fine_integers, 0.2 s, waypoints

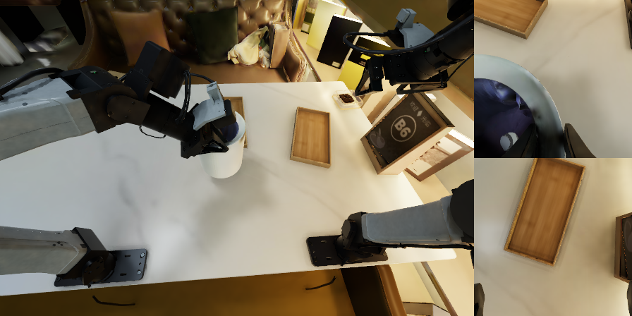R 277 -358 300, 45 0 -89, 0 -100 0, 98. L 206 5 215, 9 -72 -69, -100 -10 -3, 21. Camera -77 -2 559, 57 -6 -82, -7 -100 2
27650,-35828,30015,-30522,-38,-7274,9818,20555,475,21477,18339,-16855,8160,2050

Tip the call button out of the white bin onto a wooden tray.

27647,-35825,30024,-30521,-39,-7278,9820,19703,-2082,20768,16359,-17514,8941,0
